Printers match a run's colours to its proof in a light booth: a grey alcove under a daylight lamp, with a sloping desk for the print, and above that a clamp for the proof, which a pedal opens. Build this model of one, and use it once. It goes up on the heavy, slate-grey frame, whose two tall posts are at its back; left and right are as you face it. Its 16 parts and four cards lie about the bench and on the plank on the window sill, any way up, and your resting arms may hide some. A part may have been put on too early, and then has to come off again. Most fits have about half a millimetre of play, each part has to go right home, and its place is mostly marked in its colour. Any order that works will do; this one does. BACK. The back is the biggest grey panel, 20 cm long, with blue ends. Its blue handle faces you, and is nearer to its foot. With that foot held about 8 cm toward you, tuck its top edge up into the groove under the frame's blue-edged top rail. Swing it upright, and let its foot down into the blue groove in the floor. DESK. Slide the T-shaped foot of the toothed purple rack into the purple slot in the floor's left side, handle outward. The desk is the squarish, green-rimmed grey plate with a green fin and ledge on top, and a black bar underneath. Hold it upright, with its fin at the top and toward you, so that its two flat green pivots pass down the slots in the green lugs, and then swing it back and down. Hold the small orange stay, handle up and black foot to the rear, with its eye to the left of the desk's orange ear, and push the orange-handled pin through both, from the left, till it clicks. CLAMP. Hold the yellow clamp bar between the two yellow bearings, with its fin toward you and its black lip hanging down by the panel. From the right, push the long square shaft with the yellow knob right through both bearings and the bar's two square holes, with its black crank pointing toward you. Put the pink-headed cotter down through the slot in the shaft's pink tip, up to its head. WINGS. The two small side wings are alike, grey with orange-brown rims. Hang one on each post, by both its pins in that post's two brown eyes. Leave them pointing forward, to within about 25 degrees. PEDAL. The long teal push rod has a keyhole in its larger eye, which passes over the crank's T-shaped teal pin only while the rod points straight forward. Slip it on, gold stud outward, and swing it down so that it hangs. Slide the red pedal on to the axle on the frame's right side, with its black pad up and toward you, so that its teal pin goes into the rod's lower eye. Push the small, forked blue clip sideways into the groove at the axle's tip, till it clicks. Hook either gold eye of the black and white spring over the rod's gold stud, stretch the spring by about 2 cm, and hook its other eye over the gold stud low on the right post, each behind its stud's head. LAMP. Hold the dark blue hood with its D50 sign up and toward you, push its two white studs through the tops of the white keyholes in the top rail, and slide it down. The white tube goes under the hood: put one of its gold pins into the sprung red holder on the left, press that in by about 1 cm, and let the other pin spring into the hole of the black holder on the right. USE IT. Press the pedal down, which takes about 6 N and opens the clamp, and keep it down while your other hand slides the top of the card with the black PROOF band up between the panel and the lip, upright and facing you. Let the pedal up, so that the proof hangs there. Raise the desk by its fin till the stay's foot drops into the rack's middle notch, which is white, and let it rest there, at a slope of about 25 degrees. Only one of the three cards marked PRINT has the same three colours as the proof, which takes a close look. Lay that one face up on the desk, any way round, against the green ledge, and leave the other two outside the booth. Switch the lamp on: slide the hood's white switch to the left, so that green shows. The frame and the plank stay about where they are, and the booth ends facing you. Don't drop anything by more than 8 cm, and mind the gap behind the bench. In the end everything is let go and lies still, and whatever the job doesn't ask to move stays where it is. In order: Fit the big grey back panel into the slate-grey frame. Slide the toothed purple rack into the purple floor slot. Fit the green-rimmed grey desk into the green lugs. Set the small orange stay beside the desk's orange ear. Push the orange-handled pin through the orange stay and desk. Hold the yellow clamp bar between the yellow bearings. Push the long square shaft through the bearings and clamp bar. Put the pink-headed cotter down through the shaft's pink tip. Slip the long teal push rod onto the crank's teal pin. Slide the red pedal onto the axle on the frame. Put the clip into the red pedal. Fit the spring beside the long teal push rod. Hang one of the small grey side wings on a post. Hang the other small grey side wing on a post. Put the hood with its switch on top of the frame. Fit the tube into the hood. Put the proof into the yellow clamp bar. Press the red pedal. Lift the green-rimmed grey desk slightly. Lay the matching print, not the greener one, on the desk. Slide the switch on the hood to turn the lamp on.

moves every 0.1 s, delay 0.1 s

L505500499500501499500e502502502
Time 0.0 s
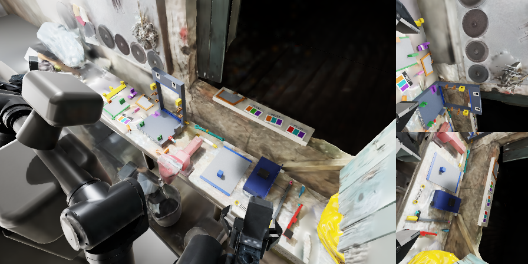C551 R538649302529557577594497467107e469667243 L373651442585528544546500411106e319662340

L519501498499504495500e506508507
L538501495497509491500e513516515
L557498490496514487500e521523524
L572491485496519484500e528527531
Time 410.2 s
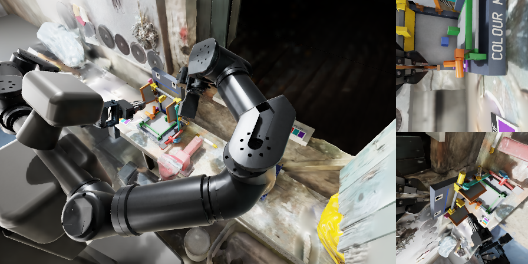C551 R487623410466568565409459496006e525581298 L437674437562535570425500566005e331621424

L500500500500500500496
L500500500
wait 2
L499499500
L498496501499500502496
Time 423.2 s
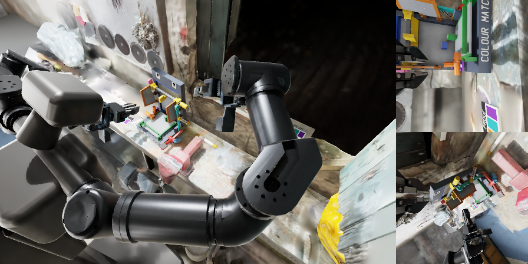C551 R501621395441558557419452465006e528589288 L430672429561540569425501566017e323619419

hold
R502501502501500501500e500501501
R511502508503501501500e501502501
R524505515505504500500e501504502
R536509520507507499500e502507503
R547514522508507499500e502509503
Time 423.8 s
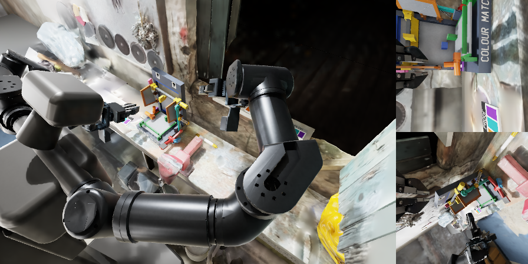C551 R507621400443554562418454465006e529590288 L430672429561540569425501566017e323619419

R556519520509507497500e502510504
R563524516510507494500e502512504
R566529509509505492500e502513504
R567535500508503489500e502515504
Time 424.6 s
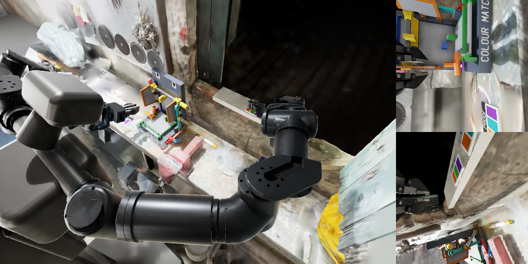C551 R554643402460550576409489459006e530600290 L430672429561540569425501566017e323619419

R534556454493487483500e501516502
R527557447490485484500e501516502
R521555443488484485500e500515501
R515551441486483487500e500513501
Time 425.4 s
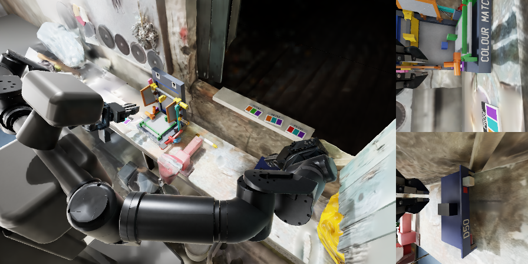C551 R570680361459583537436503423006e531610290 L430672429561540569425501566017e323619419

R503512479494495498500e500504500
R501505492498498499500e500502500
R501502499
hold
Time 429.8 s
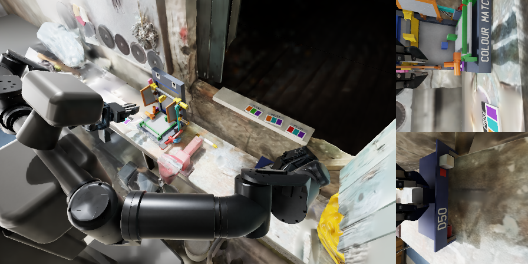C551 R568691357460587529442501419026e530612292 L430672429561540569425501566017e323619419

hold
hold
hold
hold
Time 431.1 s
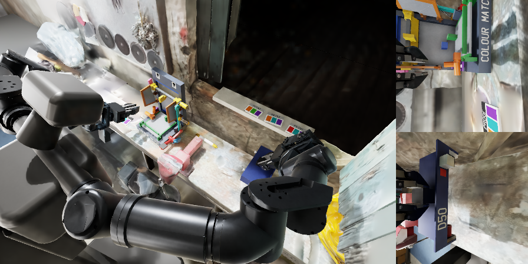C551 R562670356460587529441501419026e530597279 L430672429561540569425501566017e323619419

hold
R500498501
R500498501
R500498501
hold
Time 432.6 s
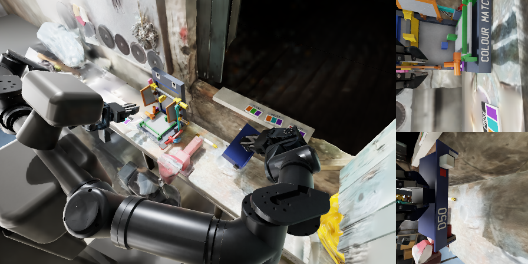C551 R544660377450565557436517425026e530601276 L430672429561540569425501566017e323619419

R444437547530510522490e498516484
R450427537528512524490e497515482
R458421524525512526490e496513481
R467420514522513526490e495511481
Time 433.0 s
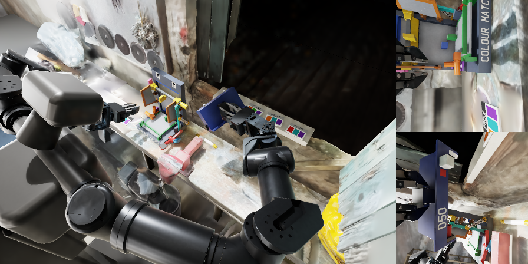C551 R524633395449518584418521446026e529607270 L430672429561540569425501566017e323619419

R474425504518513525490e494510480
R480433496515512525490e494508480
R485443490511511523490e493505481
R487457488506510520490e493503482
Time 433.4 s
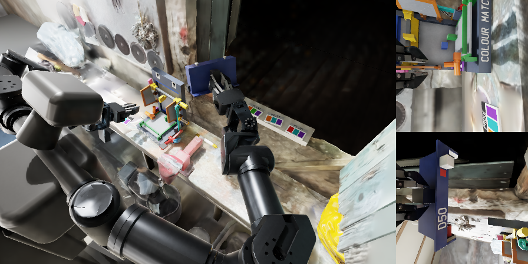C551 R516604397468480592406498467026e527610263 L430672429561540569425501566017e323619419

R489466487504508517490e494502484
R490475488502505514490e495501487
R492485491501504510490e496500490
R494492494500502505490e497500494
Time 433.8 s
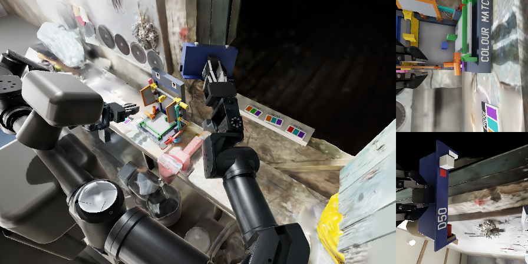C551 R513591393484469594405477477026e525611257 L430672429561540569425501566017e323619419

R497497497e499500497
R500499498
hold
hold
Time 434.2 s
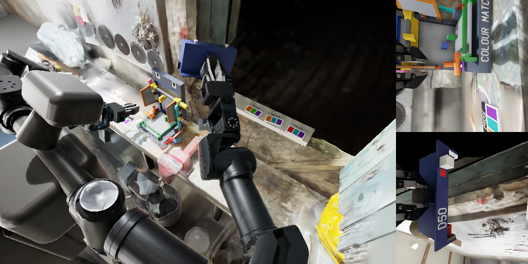C551 R512590392486469594406474478026e525611257 L430672429561540569425501566017e323619419

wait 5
R498498503500501501490e501500503
R495495511499501504490e505500511
R488489522497499508490e509500523
R479485531495498510490e512497534
R468482537493498511490e513492544
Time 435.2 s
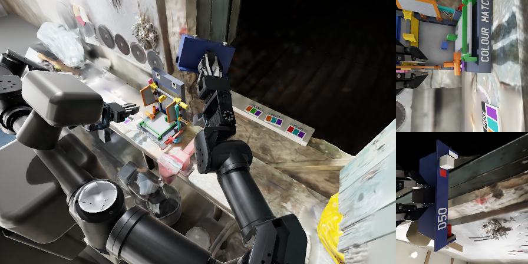C551 R509588398490472596408465481026e526610262 L430672429561540569425501566017e323619419

R453484541489497510490e512485552
R438489540485495507490e509478558
R425494535482494503490e503470561
R418501526479494499490e497464561
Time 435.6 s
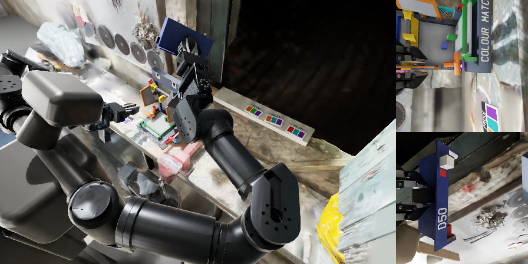C551 R491586413491491599415448488026e530604282 L430672429561540569425501566017e323619419

R414508515478493494490e490458558
R417515504478494489490e484456553
R427521495479495486490e479456546
R439522489481496484490e476459538
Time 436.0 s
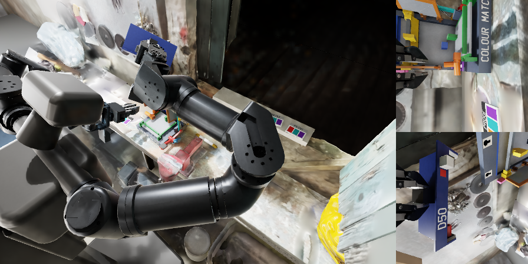C551 R460592418485526595412453499026e526589304 L430672429561540569425501566017e323619419

R455520486485498484490e477465530
R468515488489499487490e480473521
R481510492493499492490e487483512
R493503498498499496490e494493505
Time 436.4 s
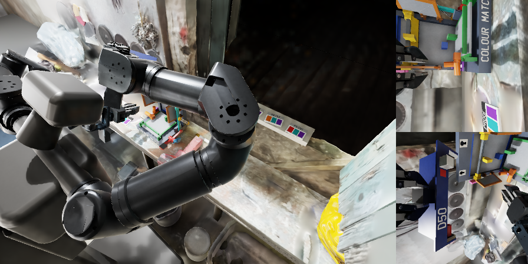C551 R443600413490548587405471505026e519577315 L430672429561540569425501566017e323619419

hold
hold
hold
hold
hold
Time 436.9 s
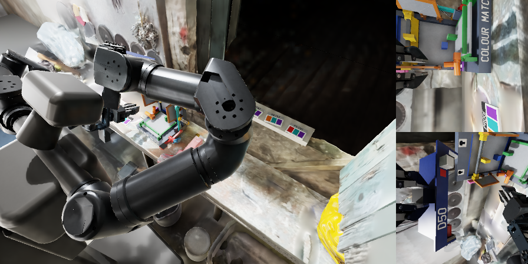C551 R442601412490549587404473505026e517576316 L430672429561540569425501566017e323619419

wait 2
R501505503497502500490e497499504
R506517512491508501490e490496515
R511533521483515501490e480492528
R514545524477520499490e471489537
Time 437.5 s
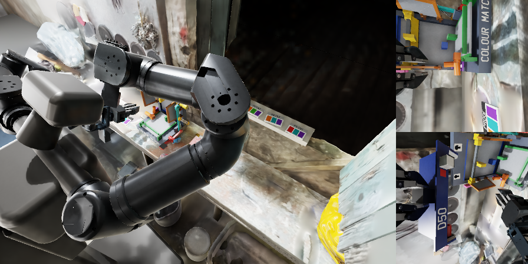C551 R444606416497557582405473516026e514575320 L430672429561540569425501566017e323619419

R515550521474523497490e463489541
R514548515474524495490e459490540
R512540508477523494490e459492535
R508529503482518495490e465495526
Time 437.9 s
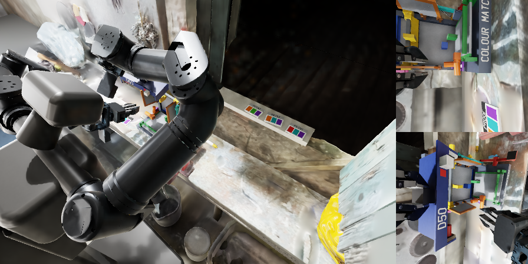C551 R451625422523582552416490554026e501571334 L430672429561540569425501566017e323619419

R504517501490511496490e478497516
R502506501497505498490e490499506
hold
hold
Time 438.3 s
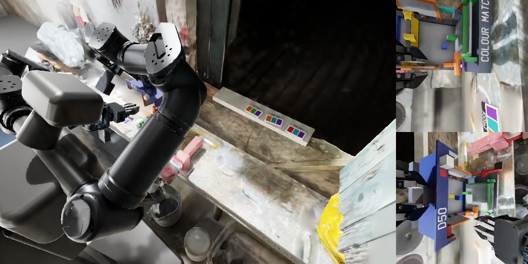C551 R452631423533586538424501565026e493570341 L430672429561540569425501566017e323619419

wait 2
R506501507e500502502
R516504519e500507505
R519506521e500509506
R511506511e500506504
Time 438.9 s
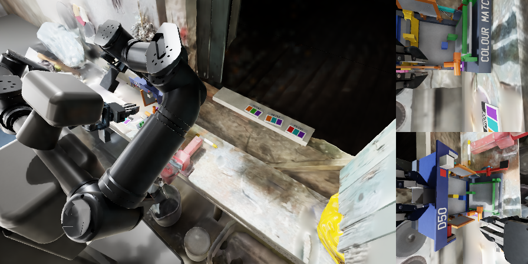C551 R456631427534586538424501565026e493571341 L430672429561540569425501566017e323619419

R502503502
R498501500
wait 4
L499496501500500498500e496499497
L497486505501501492500e485496489
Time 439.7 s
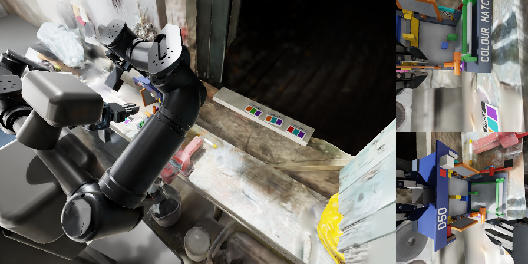C551 R458632429534586537425501566026e493572342 L430672429561539569425501566017e322618419

L493472509503503486500e473491478
L486460511507505484500e465483469
L481451507511508484500e463476463
L479448501514511486500e467470461
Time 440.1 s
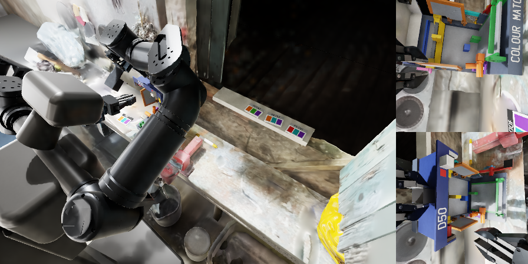C551 R458632429533586537424501566026e493572342 L428657432573519566432510573017e313614410

L479453493515512491500e474468464
L483464488513510495500e482470471
L489479490508507498500e491480482
L495493495503503500500e496491492
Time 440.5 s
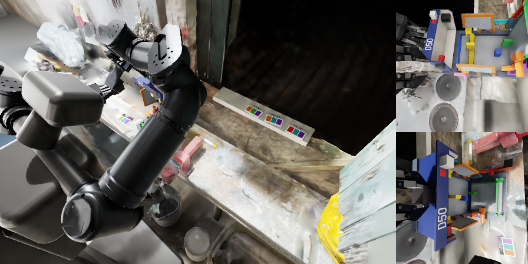C551 R458632429533586537424501566026e493572342 L421639429584497554446503584017e303603398

hold
hold
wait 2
L498489502507503500500e498495496
L493467504522511500500e495482486
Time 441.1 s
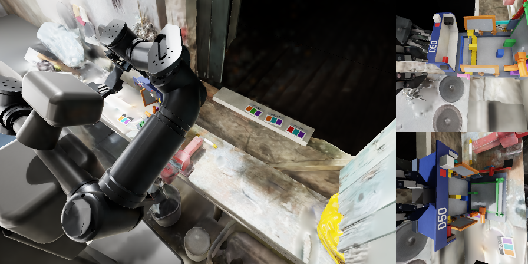C551 R458632429533586537424501566026e493572342 L421637428585495552448500585017e302600395

L486456502534517502500e494473478
L486468500530514505500e496476481
L492488502514505504500e498488491
L497497502503500501500
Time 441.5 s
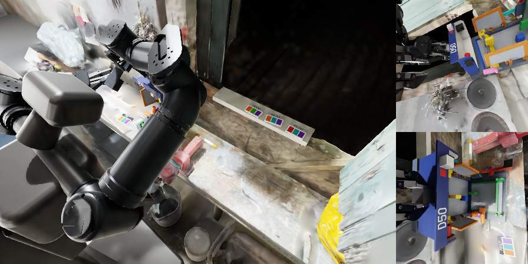C551 R458632429533586537424501566026e493572342 L417624427594483530466467588017e300593389

hold
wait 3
R501501501
R501501501499499500490
R502501501
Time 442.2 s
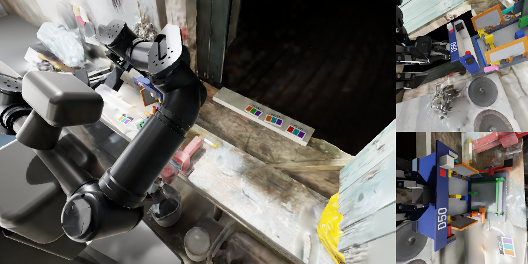C551 R458632429533587537424501565026e493572342 L417623428594483530466466587017e300592388

R502500502e504509503
R502500502e505511503
R502502502
R503501502
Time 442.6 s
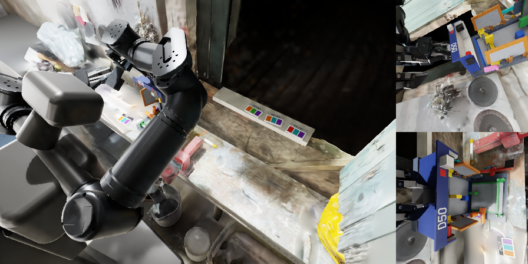C551 R458632430533587537424502565026e494575343 L417623428594483530466466587017e300592388

R503500502
R500500500
hold
hold
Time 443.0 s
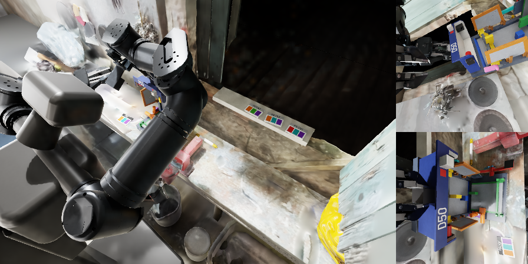C551 R458632430533587537424501565026e494575343 L417623428594483530466466587017e300592388

hold
hold
R500500499
R500500498
R500500498
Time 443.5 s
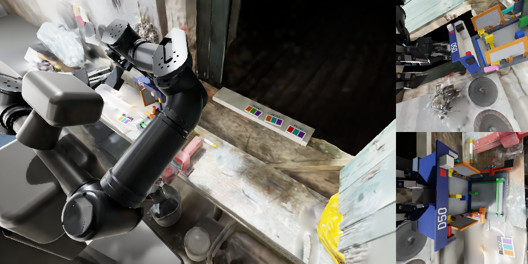C551 R458632429533587537424501565026e494575343 L417623428594483530466466587017e300592388

R500499498
R500499498e504506500
Re504506501
hold
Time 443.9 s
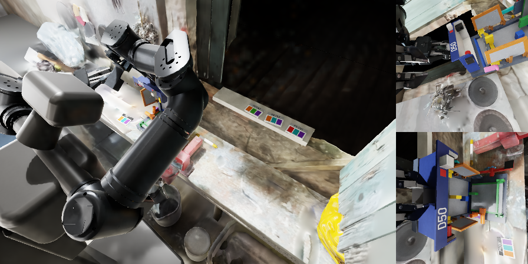C551 R458632429533587537424502565026e495576343 L417623428594483530466466587017e300592388

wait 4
R500499500
hold
hold
R501500501
R502500501
R502500502e503507501
R502500502e503508502
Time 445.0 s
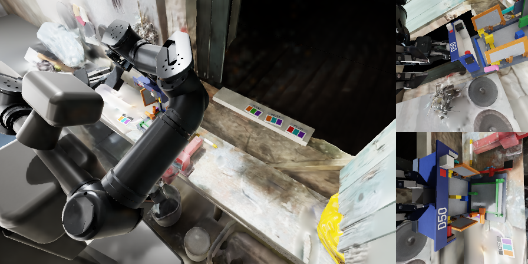C551 R458632429533587537424502565026e495577343 L417623428594483530466466587017e300592388

R501501502
R501501502
R502500502
R501500502
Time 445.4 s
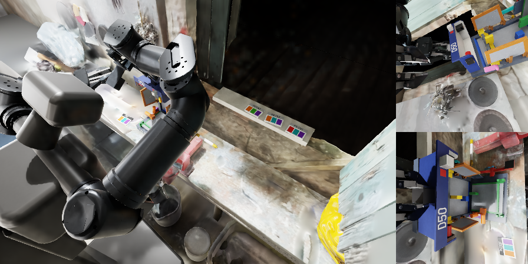C551 R459632430533587537424501565026e496578344 L417623428594483530466466587017e300592388

R501500502
R502500502
R502500502
R502500502
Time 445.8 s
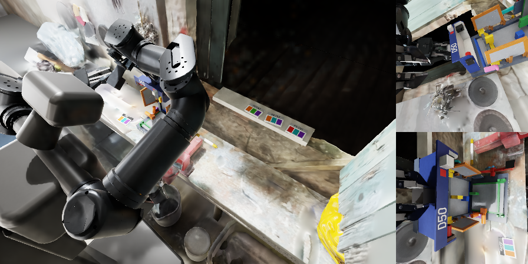C551 R459632430533587537424501565026e496579344 L417623428594483530466466587017e300592388

R502501503e502506502
R502501503e502507502
R501501502
hold
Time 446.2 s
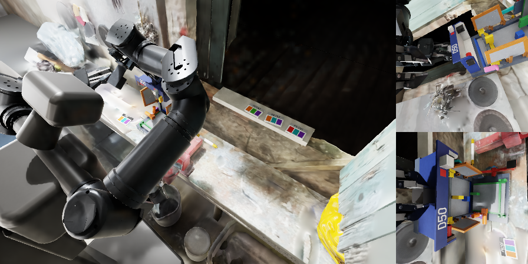C551 R460632431533587537424501565026e496580344 L417623428594483530466466587017e300592388

hold
hold
hold
R500500501
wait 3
R500501500
R500502500
R500503500
R500502500
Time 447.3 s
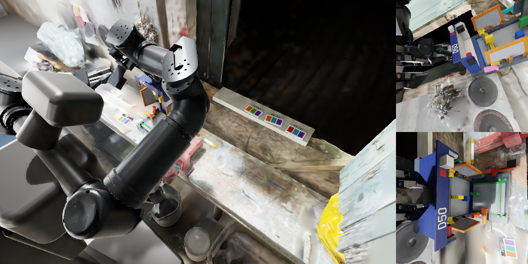C551 R460632431533587537424501565026e496580344 L417623428594483530466466587017e300592388

R500503500
R500503500
R500503500
R500504500
R500505500
R501504500
R501503500
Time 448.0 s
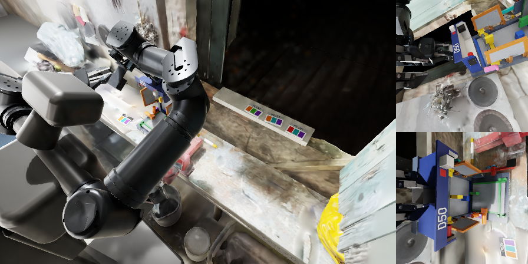C551 R460633431533587537424501565026e496581344 L417623428594483530466466587017e300592388

R500503500
R500504500
R500504500
R500503500
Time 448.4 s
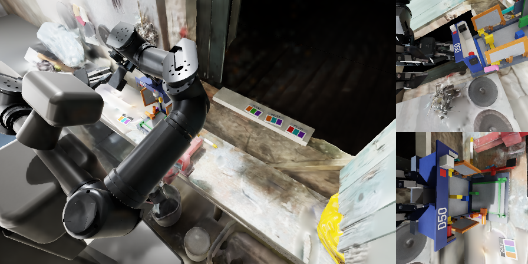C551 R460634431533587537424501565026e496581344 L417623428594483530466466587017e300592388

R500503500
R500503500
R500502500e502505501
R501502500e502505501
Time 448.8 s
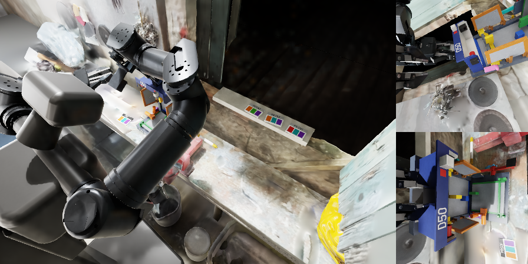C551 R460635431533587537424501565026e496582345 L417623428594483530466466587017e300592388

R500502500
hold
hold
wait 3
R500502500500500500514
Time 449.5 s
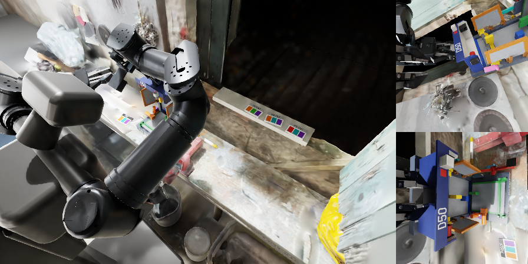C551 R460635431533587537424501565026e497583345 L417623428594483530466466587017e300592388

R500502500500500500514
R500502499500500501512
R500502499
hold
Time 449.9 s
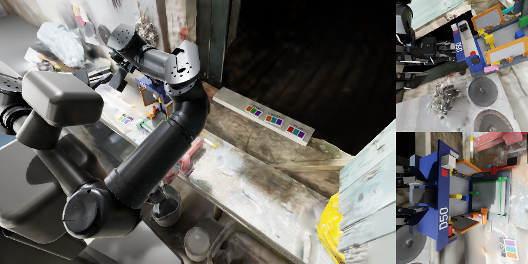C551 R460635431533587538424501565038e497583345 L417623428594483530466466587017e300592388

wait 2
R497492496
R495485494
R491473491
R489467489
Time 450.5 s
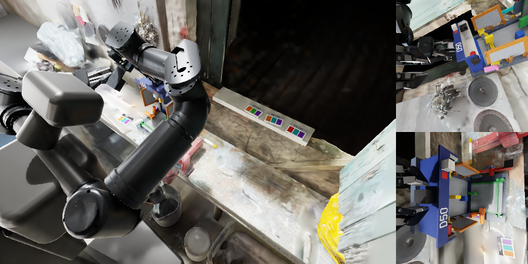C551 R458632429533587536424501565038e497581344 L417623428594483530466466587017e300592388

R492476493
R498489499e497490497
R501497500e497494499
R502497500
